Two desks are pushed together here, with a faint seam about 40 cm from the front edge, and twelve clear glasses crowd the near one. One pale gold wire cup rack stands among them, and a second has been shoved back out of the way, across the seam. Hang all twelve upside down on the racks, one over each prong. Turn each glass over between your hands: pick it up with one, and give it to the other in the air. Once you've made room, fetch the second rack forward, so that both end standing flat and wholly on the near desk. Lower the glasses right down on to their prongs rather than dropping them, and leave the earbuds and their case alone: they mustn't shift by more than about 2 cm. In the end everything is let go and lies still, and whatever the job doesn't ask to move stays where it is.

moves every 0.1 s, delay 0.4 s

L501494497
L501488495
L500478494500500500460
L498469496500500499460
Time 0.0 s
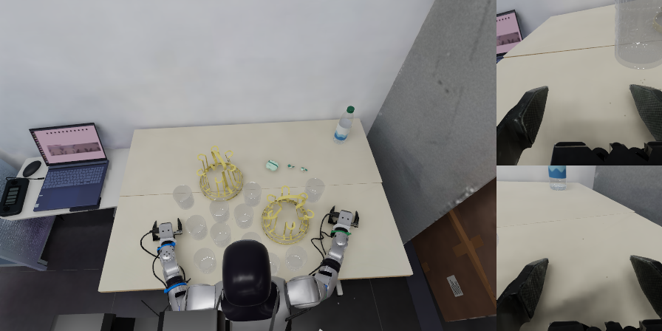C557 R592777371534525591594491467082e552755290 L405777362478522595597518518082e435759276

L495458501500507499464
L492451506500514498483
L503454511500519497493
L516458514500521495500
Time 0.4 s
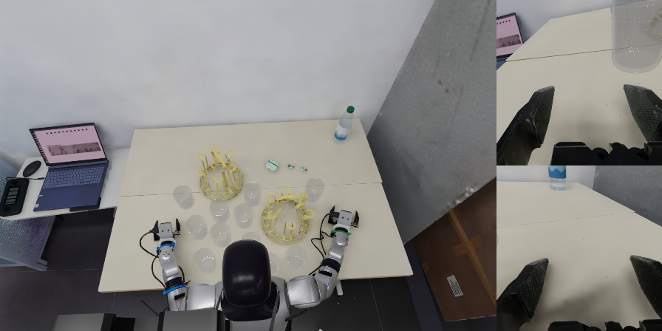C557 R592777371534525591594491467082e552755290 L406771360479522595597519517050e433757275

L527465514499522495500
L534472513498523495500
L538479511498521496500
L539483508497520496500
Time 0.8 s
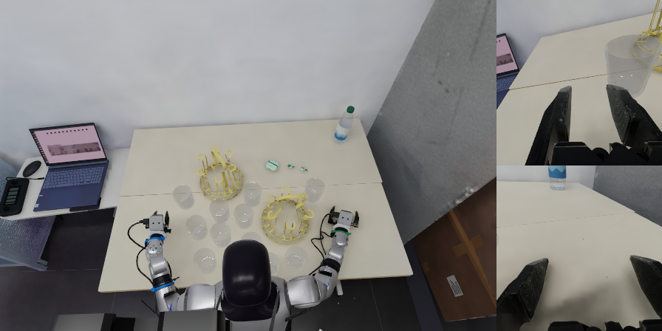C557 R592777371534525591594491467082e552755290 L407754364500522598598518496033e425751278

L531487505498515497500
L532487504498515497500
L534487504498516498500
L532486504499515498500
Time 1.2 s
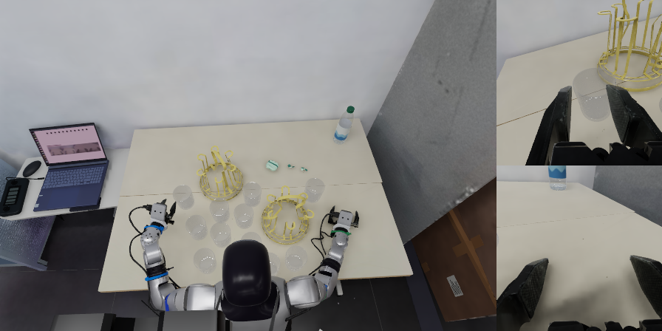C557 R592777371534525591594491467082e552755290 L420745369527522594594515470033e421746284

L533489502498515498500
L535488501498515497500
L534487501499515498500
L534488500498515498500
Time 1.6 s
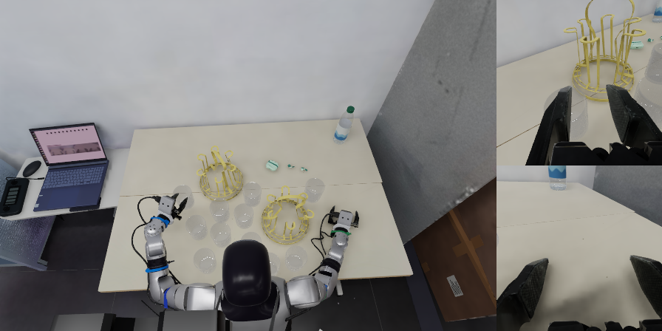C557 R592777371534525591594491467082e552755290 L432740371545523586587513452033e420743289

L536487499498515498500
L534487499498515498500
L535487498498515497500
L537487497498515497500
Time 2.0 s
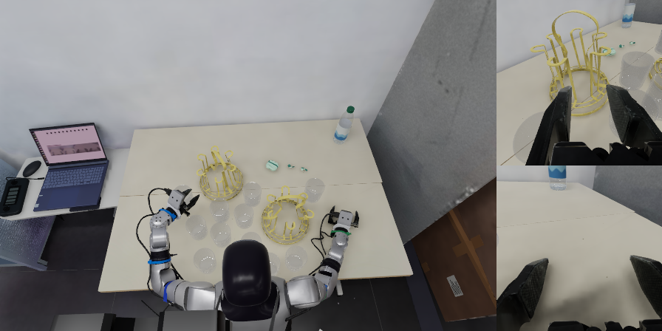C557 R592777371534525591594491467082e552755290 L444737372560523576577511437033e421741295

L536488496498515497500
L536487495498515498500
L537487494497515498500
L538486493497515498500
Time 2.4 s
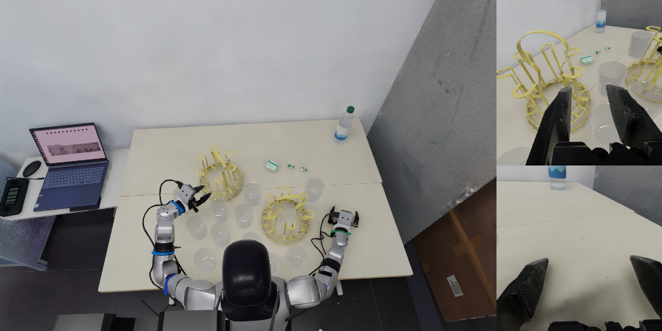C557 R592777371534525591594491467082e552755290 L457732372574524563563509423033e423738301

L537486492497515498500
L538486492498515498500
L538485492498515498500
L539485490497515499500
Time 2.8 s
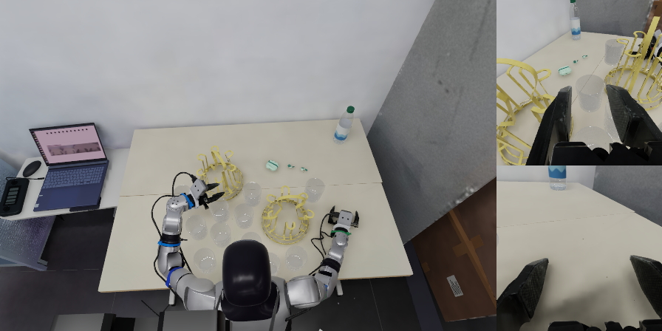C557 R592777371534525591594491467082e552755290 L471728370585524548548506412033e426735308

L538485490497515499500
L538486489497515499500
L526489494498510499500
L526490494498509500500
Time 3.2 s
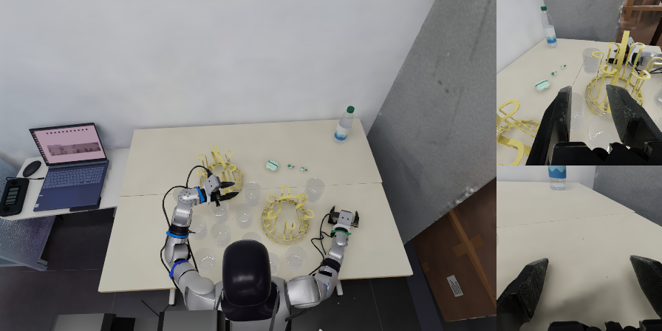C557 R592777371534525591594491467082e552755290 L485724367592524530530504405033e432732315

L531488492499511500500
L536486490499512500500
L522491495499507500500
L518494496499505500500
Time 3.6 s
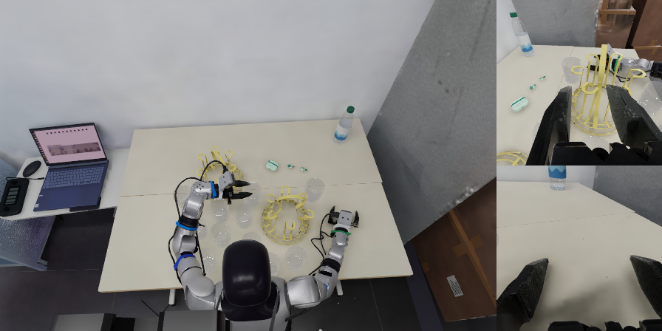C557 R592777371534525591594491467082e552755290 L496721364596524516516501401033e439728320

L519494496499505500500
L522493495500506500500
L518494497500505500500
L513494498500503499500
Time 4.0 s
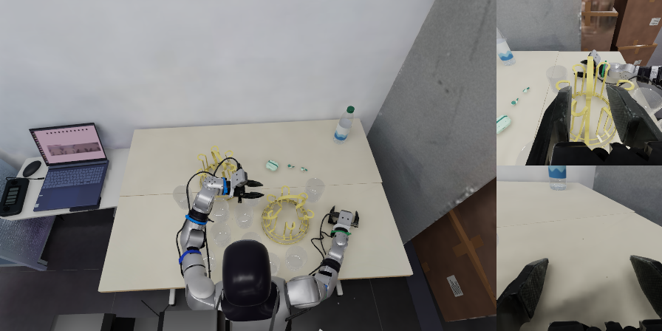C557 R592777371534525591594491467082e552755290 L505719362597525504504498400033e445725323

L510496499
L508498500
L509499500
L508500500
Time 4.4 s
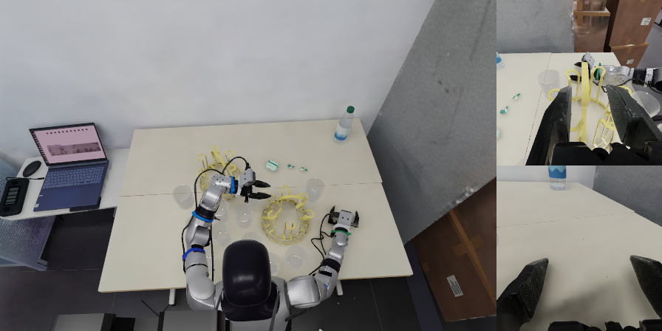C557 R592777371534525591594491467082e552755290 L512719360597525497498497400033e449723324

L508501500
L508501501
L506499500
L503498501
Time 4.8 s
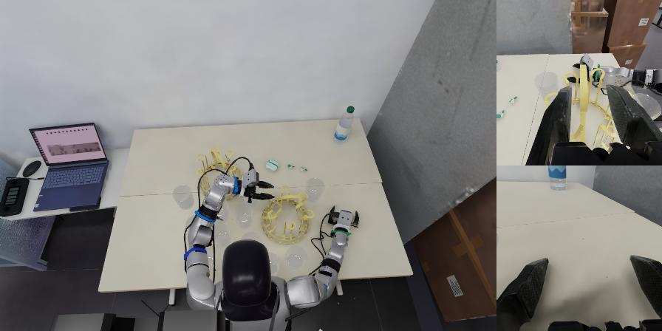C557 R592777371534525591594491467082e552755290 L515719360597525497497497400033e451724325

L502497501
L502496501
L502496500
L501496500
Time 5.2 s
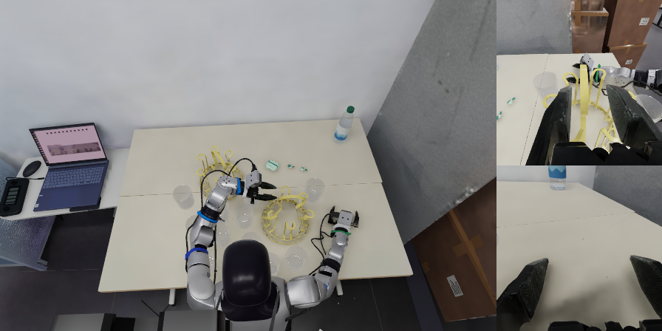C557 R592777371534525591594491467082e552755290 L516721360597525497497497400033e452724325

L501496500
L501496500
L500496500
L500497500
